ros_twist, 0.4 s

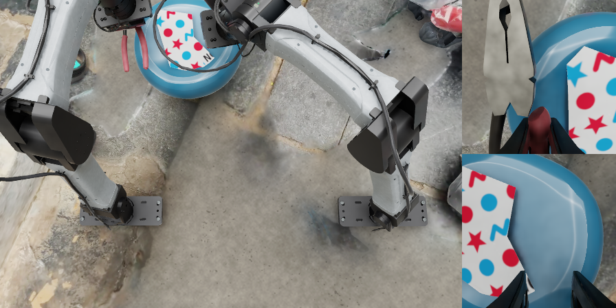R 369 59 199, 39 30 -87, 27 -94 -20, 33. L 390 234 205, 19 -1 -98, 20 -98 4, 15. Camera 2 6 872, 16 4 -99, 0 -100 -4

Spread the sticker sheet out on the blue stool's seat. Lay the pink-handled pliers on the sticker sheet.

right_twist: {linear: {x: 0.002, y: -0.146, z: 0.011}, angular: {x: -0.19, y: -0.06, z: 0.06}}
right_gripper: {position: 0.034}
left_twist: {linear: {x: 0.000, y: -0.108, z: 0.002}, angular: {x: 0.00, y: 0.01, z: 0.11}}
left_gripper: {position: 0.000}
